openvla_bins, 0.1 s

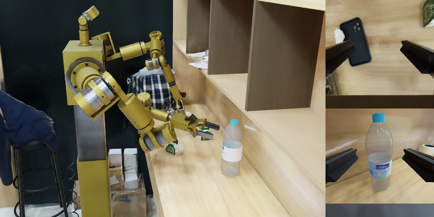R 249 111 1653, 91 27 -33, -41 34 -85, 90. L 133 35 2174, 35 80 48, 8 49 -87, 90. Camera 868, 0 -94 -34

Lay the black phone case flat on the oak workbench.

128 128 128 128 128 128 254 118 128 141 125 111 130 254
